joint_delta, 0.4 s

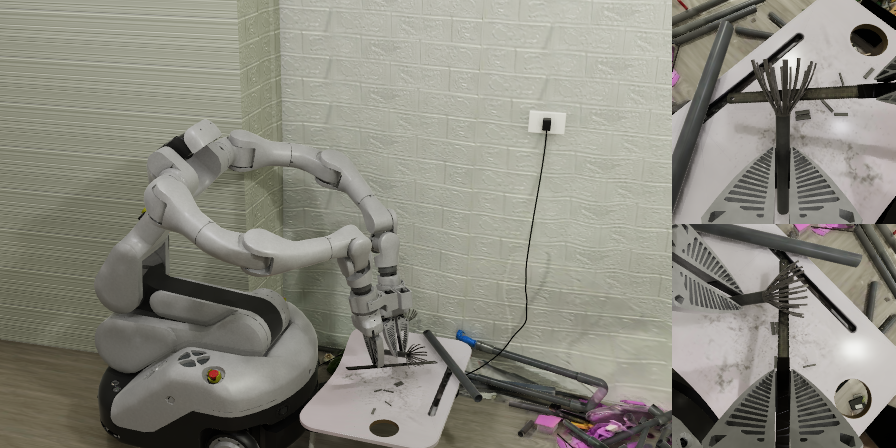R joints 20 -18 -77 -71 83 -78 -17, 564 -30 109, 17 10 -98, 72 -69 5, 16. L joints -28 35 101 -77 -84 54 0, 590 111 67, 21 -21 -96, -69 -72 1, 16. Camera 1166 -2169 1462, -30 87 -38, 95 32 0

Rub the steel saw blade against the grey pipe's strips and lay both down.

R488486509481510509482494 L500515490484477507526484
